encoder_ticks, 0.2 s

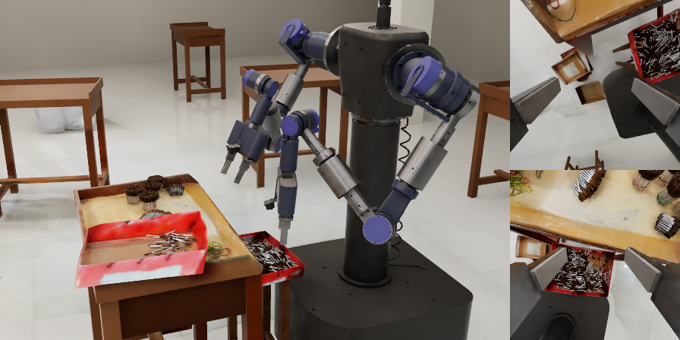R joints 131 -97 -115 -102 -4 120 24, 425 -83 118, 46 3 -89, 22 -97 8, 73. L joints 58 85 -61 -111 -25 131 -37, 390 276 69, 5 -2 -100, -34 -94 0, 89. Camera 978 1679 808, -32 -88 -34, -94 34 0
3544,942,745,884,1997,3414,2326,73,2708,3020,1353,786,1766,3535,1627,89

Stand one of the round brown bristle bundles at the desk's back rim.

3572,981,769,922,1998,3359,2349,74,2710,3025,1357,789,1769,3536,1621,90
